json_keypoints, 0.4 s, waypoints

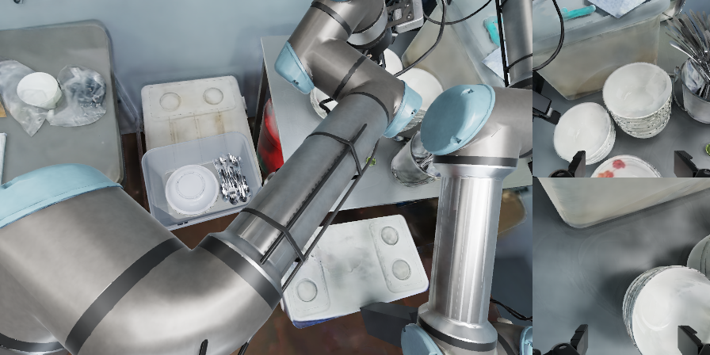R 814 -464 131, -24 4 -97, -92 30 24, 88. L 632 -323 230, 9 -64 -77, -96 15 -24, 88. Camera 259 88 701, 31 -18 -93, -22 -97 11
{"right": {"points": [842.7, -468.8, 247.7, 863.4, -479.9, 118.3, 764.0, -448.1, 144.4]}, "left": {"points": [621.6, -247.1, 321.7, 580.4, -315.3, 217.1, 683.7, -331.7, 242.4]}}

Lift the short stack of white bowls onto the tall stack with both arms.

{"right": {"points": [830.5, -467.0, 208.4, 851.7, -478.2, 79.1, 752.2, -446.4, 104.8]}, "left": {"points": [621.5, -247.1, 321.5, 580.4, -315.3, 216.9, 683.7, -331.7, 242.2]}}
